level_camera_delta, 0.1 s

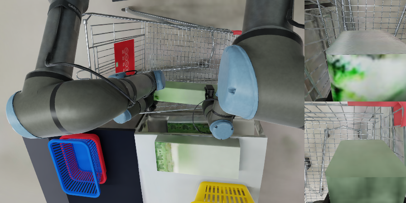R 21 1000 -398, -18 98 -1, 2 -1 -100, 78. L -214 1017 -404, 27 96 -1, -2 2 100, 78. Camera 872, -21 89 -40, 97 23 0

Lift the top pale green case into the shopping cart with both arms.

R498518506501500500460 L496519510501501500460
